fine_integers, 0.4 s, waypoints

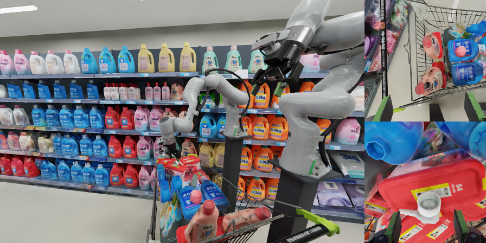R 571 -156 892, -22 -16 -96, 62 -78 -2, 68. L 349 342 1385, 47 0 -88, 1 -100 0, 88. Camera 734 706 1394, -24 -94 -23, -97 25 0
57071,-15575,89155,28673,10092,-3999,6760,34902,34213,138487,30464,207,7649,8760

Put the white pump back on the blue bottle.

56154,-16572,85171,28847,9704,-3699,6794,34902,34214,138488,30465,206,7649,8760
